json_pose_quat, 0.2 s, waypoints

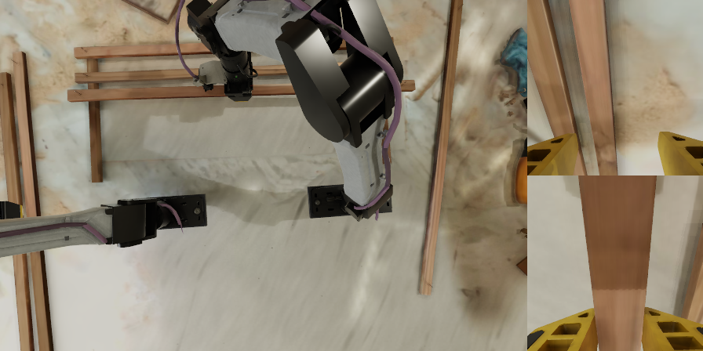R 315 23 82, -4 -4 -100, 100 -3 -4, 26. L 25 638 91, -2 -3 -100, 3 -100 3, 52. Camera 57 -1 674, 3 -3 -100, -7 -100 3
{"right": {"position": [0.315, 0.023, 0.082], "rotation": [0.001, -0.718, -0.695, 0.027], "gripper": 0.026}, "left": {"position": [0.025, 0.638, 0.091], "rotation": [0.016, 1.000, 0.015, -0.011], "gripper": 0.052}}

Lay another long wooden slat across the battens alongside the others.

{"right": {"position": [0.322, 0.032, 0.071], "rotation": [0.001, -0.709, -0.705, 0.007], "gripper": 0.000}, "left": {"position": [0.023, 0.651, 0.063], "rotation": [0.006, 1.000, 0.027, -0.001], "gripper": 0.053}}
